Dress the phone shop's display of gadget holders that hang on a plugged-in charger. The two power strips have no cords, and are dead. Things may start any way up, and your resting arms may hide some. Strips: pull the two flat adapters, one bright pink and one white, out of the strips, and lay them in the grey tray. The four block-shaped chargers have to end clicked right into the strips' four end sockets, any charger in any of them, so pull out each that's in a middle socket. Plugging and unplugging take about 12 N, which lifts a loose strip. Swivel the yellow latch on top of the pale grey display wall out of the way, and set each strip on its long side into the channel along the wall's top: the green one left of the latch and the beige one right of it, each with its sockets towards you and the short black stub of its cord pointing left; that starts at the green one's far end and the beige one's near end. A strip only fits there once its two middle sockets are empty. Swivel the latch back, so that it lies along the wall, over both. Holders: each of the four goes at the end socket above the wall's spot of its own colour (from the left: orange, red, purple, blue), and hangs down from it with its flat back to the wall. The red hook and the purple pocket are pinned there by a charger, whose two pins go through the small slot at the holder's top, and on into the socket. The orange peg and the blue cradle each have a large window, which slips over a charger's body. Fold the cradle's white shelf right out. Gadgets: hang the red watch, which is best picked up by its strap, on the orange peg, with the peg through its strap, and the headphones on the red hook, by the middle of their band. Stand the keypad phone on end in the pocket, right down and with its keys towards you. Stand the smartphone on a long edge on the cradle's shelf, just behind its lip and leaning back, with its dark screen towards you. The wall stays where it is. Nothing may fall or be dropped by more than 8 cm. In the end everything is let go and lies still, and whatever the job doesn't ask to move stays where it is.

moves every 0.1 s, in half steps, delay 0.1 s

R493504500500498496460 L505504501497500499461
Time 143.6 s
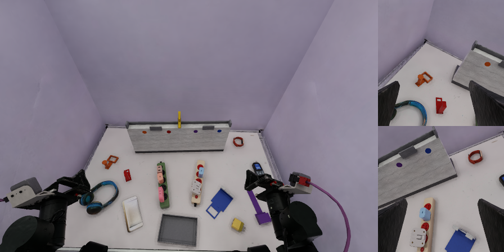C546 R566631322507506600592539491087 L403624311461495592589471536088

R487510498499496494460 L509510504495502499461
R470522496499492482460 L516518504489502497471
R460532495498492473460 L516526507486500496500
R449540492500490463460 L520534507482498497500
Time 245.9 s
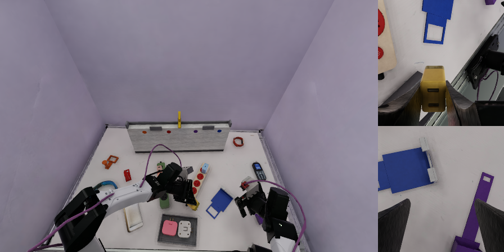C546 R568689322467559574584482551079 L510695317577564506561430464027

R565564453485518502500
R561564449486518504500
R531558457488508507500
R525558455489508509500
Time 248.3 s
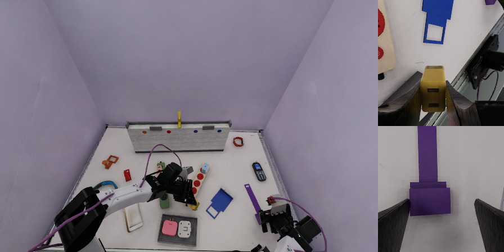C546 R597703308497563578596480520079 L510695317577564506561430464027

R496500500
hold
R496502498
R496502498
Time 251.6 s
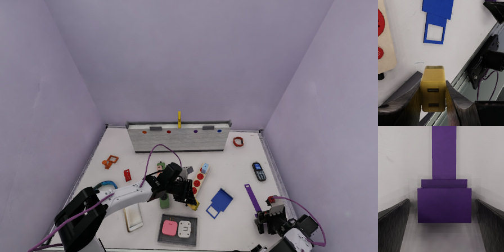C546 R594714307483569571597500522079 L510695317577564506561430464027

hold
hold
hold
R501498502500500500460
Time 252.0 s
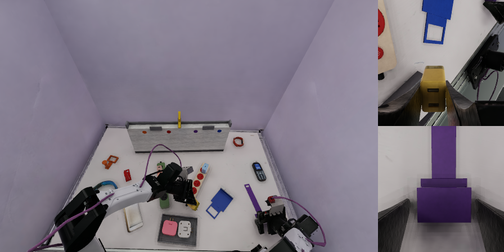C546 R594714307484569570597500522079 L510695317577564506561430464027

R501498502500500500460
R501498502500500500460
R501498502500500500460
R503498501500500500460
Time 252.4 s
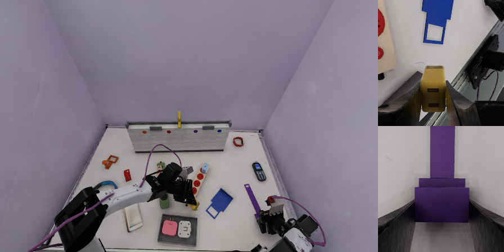C546 R594714307484569570597500523058 L510695317577564506561430464027

R503498501500500500460
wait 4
R500490500503500498490
R502484499506500494490
R497462502509498488490
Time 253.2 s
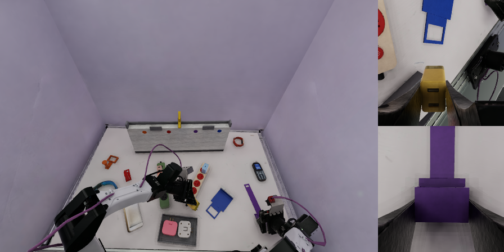C546 R594714307483569570597500523058 L510695317577564506561430464027

R493442504512494484490
R476426507512484484490
R463418508509474488490
R440428507502462496490
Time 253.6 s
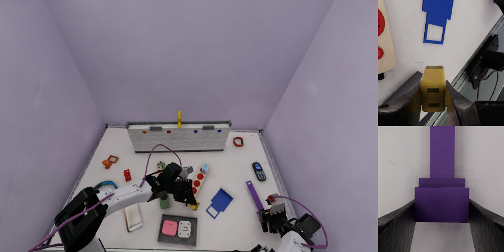C546 R595706308488567574596490525058 L510695317577564506561430464027

R422438506498456504490
R411456505493450508490 L501492502501500502490
R407466503493448511490 L500484504503500505490
R409476502493448511490 L501468513507498512490
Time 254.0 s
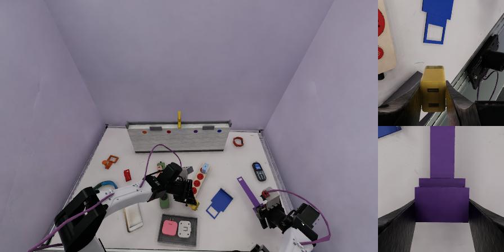C546 R586696310475568569589488545058 L510694317577564506561430464027

R411480503494450510490 L502456520512498521490
R415484505494450510490 L501450525518496531490
R416484507496450509490 L494454526520496542490
R419490508496450509490 L485476527520494551490
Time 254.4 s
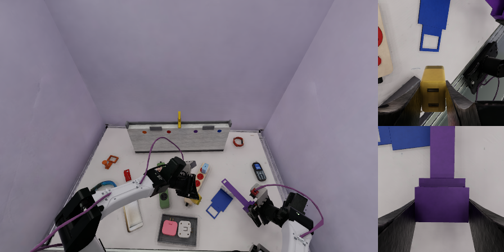C546 R574694311456570556574494567058 L513685321573567512566436460027

R422498508499450510490 L478498529520492558490
R423510510499454510490 L470522529520492562490
R422520513499458510490 L466530529519492565490
R423526523503466510490 L466532533522492561490
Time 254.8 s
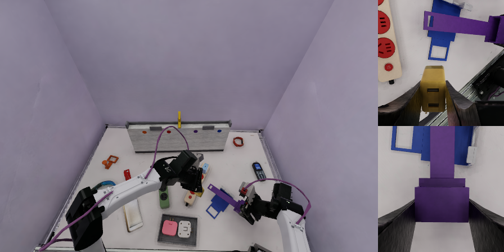C546 R563696312442571539555500583058 L516680327559578523577455455027

R429528529507476508490 L466530533522492559490
R449526525505490509490 L464528525518492547490
R459528517502498508490 L464538521516492544490
R468528512500504507490 L467542519514494540490
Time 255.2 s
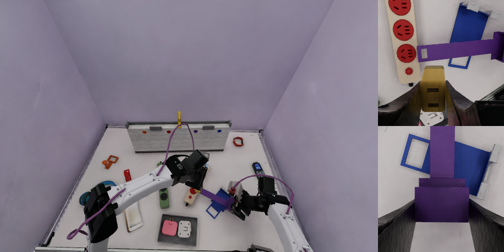C546 R553699316436570531542499591058 L515682331540586532586477454027

R470526508500502507490 L473540520514494536490
R479526503499504505490 L479538516513496530490
R489522502 L479532512510496525490
R494520497 L481524511508498518490
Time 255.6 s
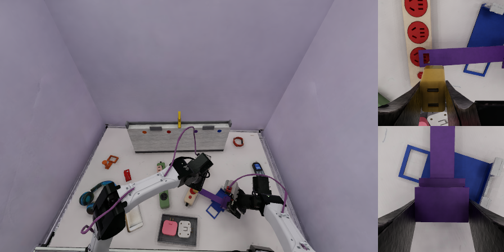C546 R550701318434569531542499591058 L514688334529588537589490455027

R494520494 L483522510507498517490
R495520491 L484520509506498515490
R494520490 L486522508505498513490
R496518489 L489524504504500511490
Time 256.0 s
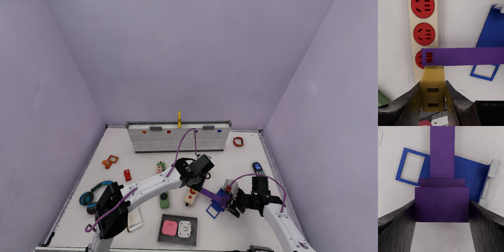C546 R549701319434568533543498590058 L513690335525589539590495456027

R495518487 L490520503504500511490
R496518486 L490516503503500510490
R496518486 L489516502503500510490
R497514488 L489514502502500508490
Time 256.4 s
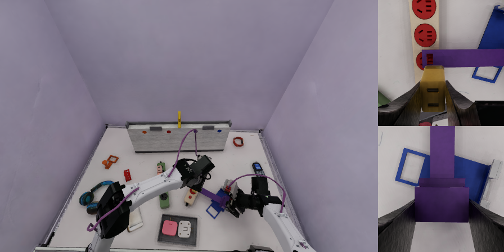C546 R549702319434568532543499590058 L513692335524589540590496456027

R498506497 L489512502502500508490
L488512503502500508490
L488512500502500508490
L490512499501500506490
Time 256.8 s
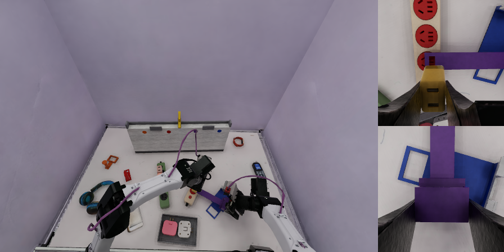C546 R549704318434568532543500590058 L513692336523588541590497456027

L492510498
L494510497
L496506498
L496504498
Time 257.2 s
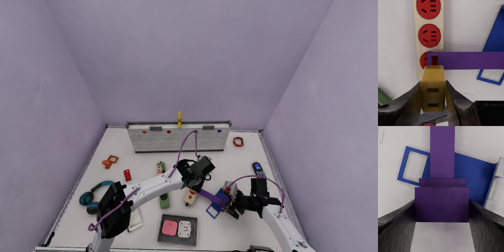C546 R549703318434568532544500590058 L512693336521589541590500456027

hold
hold
hold
L503496501
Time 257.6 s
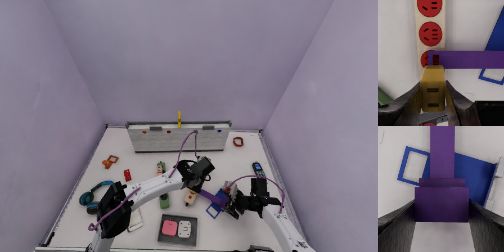C546 R549704318434568532544500590058 L511694335520589541590500456027

L503496501
hold
L503496501
L503496501
L503496501
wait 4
R500506496 L505504504
R498512492499498498490 L506512506
R495516491 L507516508
R495514496 L508522509
R499510503 L507522508
R502504508505502497490 L505524509
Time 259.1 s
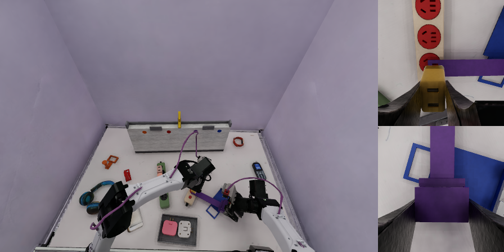C546 R548706315433569529542502591058 L512695336521589541590500456027

R503500510505502497490 L504524507498500501490
R503498510505502497490 L504524507
R503498510505502497490 L503518505
R503498510 L502512503
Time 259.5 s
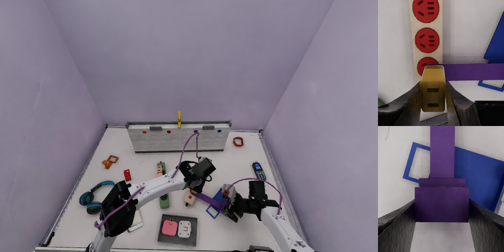C546 R548707315434569529542502591058 L513697336520589541590500456027

R502498508 L502506503
R501496506 L502504503
R502498503 L502502503
hold
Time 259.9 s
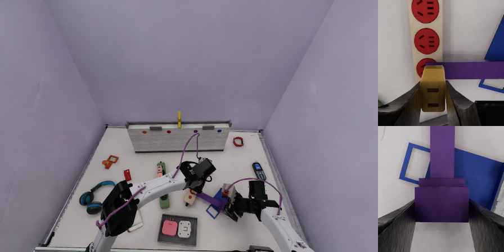C546 R548706316435569531543499590058 L513698337520589541590500456027

hold
hold
hold
hold
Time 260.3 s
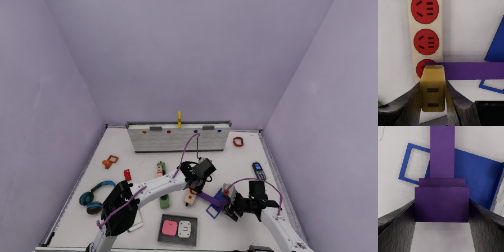C546 R548706316435569532543499590058 L513699337520589541589500455027

hold
L499500503
L498500504
L496500505
L496500505
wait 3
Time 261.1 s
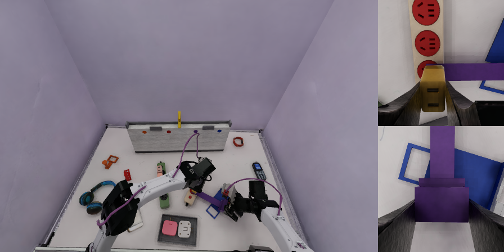C546 R548706316435569532543499590058 L513699337520589541589500455027

hold
L498502501499498503490
L497504499
L497504499
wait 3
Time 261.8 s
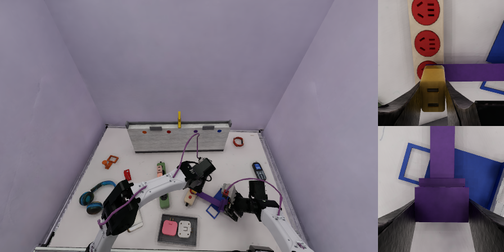C546 R548706316435569532543499590058 L513699337520589540589500455027

hold
hold
hold
hold
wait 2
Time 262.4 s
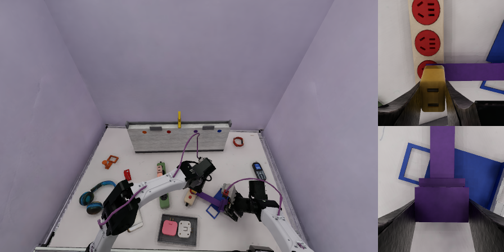C546 R548706316435569532543499590058 L513699337520590540589500455027

hold
hold
hold
L500502500
L498506501501498502490
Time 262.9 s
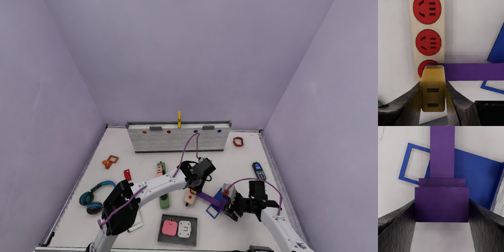C546 R548706316435569532543499590058 L513699337519590540590501456027

L500512500
L499518498498500504490
L499516498
L501516497
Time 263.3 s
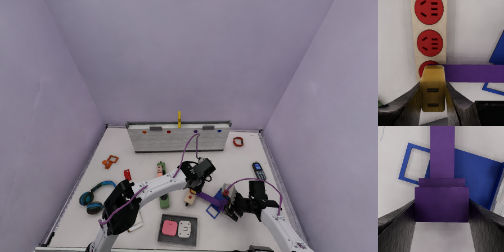C546 R548706316435569532543499590058 L512701337518590540590502456027

L501512497
L502508499
L500508500
L501508502
L504506502
L505506504
L503506505
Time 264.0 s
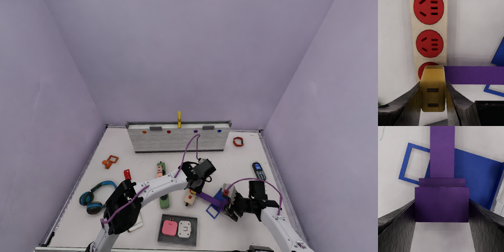C546 R548706316435569531543499590058 L512702337517590540590502456027

L503502505
L503500505
L503502505
L502502503
L502502503
L502502503
L502502503
L502500503
L502500503
L502502503
L504502502
hold
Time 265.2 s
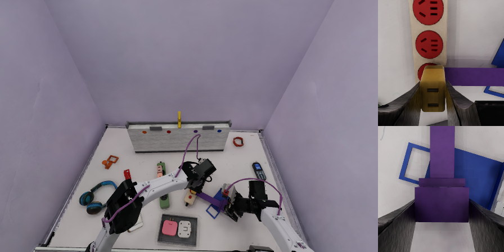C546 R548707316435569531543500590058 L512702338517590539590502456027

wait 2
L501508502
L498516501
L489532493494500506490
L478550482491498512490
L469564474485498518490
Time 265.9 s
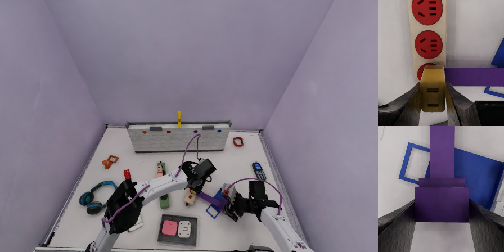C546 R548707316435569531543500590058 L513703338517590539590502456027

L459580466481498523490
L452588461478500526490
L446596455475500528490
L446594455475498528490
L447584457477498527490
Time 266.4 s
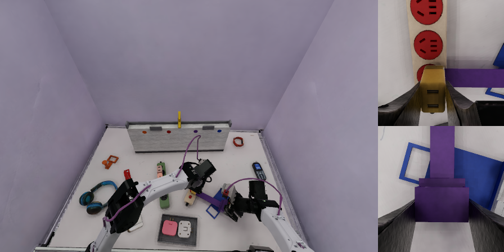C546 R548707316435569531543500590058 L512704338517591538589502455027

L447584457477498527490
L447584457477498527490
L462560471483498519490
L476540482491498512490
L480532486492498509490
L489518493496498505490
L496506498500498500490
L502496503503498498490
L506488506504498495490
L508482509506498494490
L511480512508498493490
L510480510508498493490
L510480510508498493490
L508484509506498494490
L506490506504498495490
L502494503503498498490
L499500503
L498502501502498499490
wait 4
L480522486493498508490
L464542470485500518490
L451556459480500525490
L441570451476500530490
L432584442472500535490
L424594436467500540490
L415604429465500543490
L415604429465500543490
L416602431464500542490
L419600431466500541490
L419600431466500541490
L419600431466500541490
L420598433466500541490
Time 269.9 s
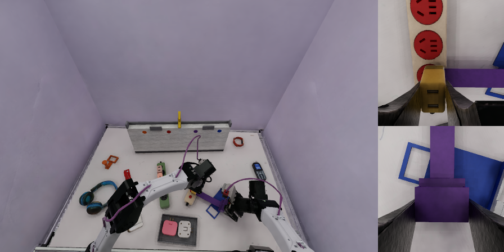C546 R548707316435569531543500590058 L513704338517591539589502455027

L420598433466500541490
L420598433466500541490
L419600431466500541490
L419600431466500541490
L419600431466500541490
L420598433466500541490
L441568451476500530490
L464538470485500518490
L477516481493500511490
L492490493499500503490
L489492493
L489494493
L487500489497500506490
L483504487495500507490
L480508486493500508490
L478514482493500511490
L477516481493500511490
L477516481493500511490
L478514482493500511490
L478516482493500511490
L478514482493500511490
L478514482493500511490
L478514482493500511490
L478514482493500511490
L479514484493500508490
L480512486493500508490
L480512486493500508490
L494498494499500503525
L505484501502500496525
L505486501502498496523
L520476511507498489500
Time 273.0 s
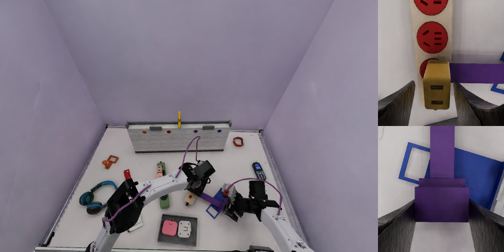C546 R548707316435569531543500590058 L510706336513592536589505455049

L528466516510500485500
L529456518512500484500
L529438518514500480500
L529418518517498477500
L532398519519498473500
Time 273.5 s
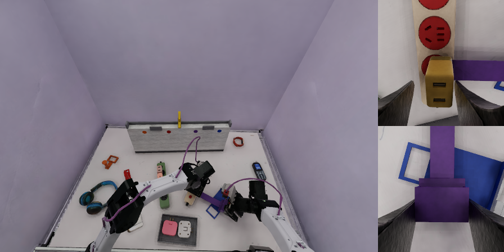C546 R548707316435569531543500590058 L509706335512593535589505455050

L532380519521498469500
L533376520523500468500
L533384520523500468500
L532406519519500473500
